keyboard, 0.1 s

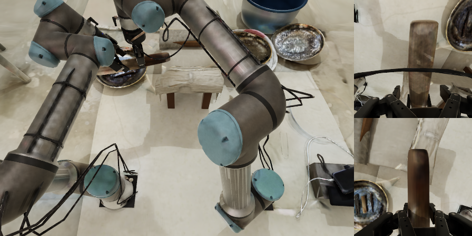R -150 608 612, 1 100 0, 25 0 -97, 44. L -206 597 598, 52 84 14, -26 0 97, 82. Camera 986, -1 87 50, 100 1 0

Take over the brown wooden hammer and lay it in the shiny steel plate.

R> a1 r3 x40 L> x1
